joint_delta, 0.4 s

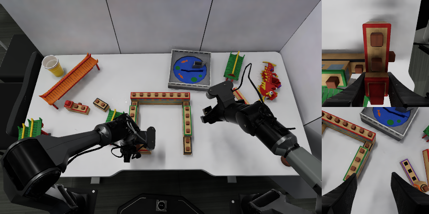R joints 28 76 -51 -3 38 3, 299 -166 203, 48 23 -85, 42 -91 0, 51. L joints -46 98 -50 8 50 40, 201 130 68, 0 11 -99, -100 1 0, 31. Camera 2 -5 852, 42 2 -91, 1 -100 -2

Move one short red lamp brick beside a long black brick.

R500500500500500500501 L500503503500500500521
